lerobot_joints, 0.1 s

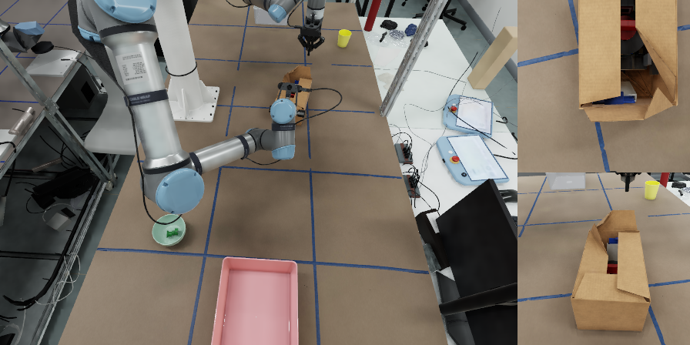R joints 51 -76 92 -13 131 9, 481 -243 204, 12 73 -67, 99 -17 0, 45. L joints -50 -138 -91 -77 -123 50, 581 163 217, 0 0 -100, -98 21 -1, 0. Camera 413 -1115 1010, -4 57 -82, 100 6 0
{"right_j1.pos": 50.5, "right_j2.pos": -75.9, "right_j3.pos": 91.7, "right_j4.pos": -12.5, "right_j5.pos": 131.2, "right_j6.pos": 9.4, "right_grip.pos": 51, "left_j1.pos": -49.8, "left_j2.pos": -138.2, "left_j3.pos": -90.7, "left_j4.pos": -76.7, "left_j5.pos": -122.5, "left_j6.pos": 50.4, "left_grip.pos": 0}

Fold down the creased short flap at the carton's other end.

{"right_j1.pos": 50.5, "right_j2.pos": -75.9, "right_j3.pos": 91.7, "right_j4.pos": -12.5, "right_j5.pos": 131.2, "right_j6.pos": 9.4, "right_grip.pos": 50, "left_j1.pos": -47.3, "left_j2.pos": -138.6, "left_j3.pos": -87.0, "left_j4.pos": -81.3, "left_j5.pos": -121.0, "left_j6.pos": 48.1, "left_grip.pos": 0}
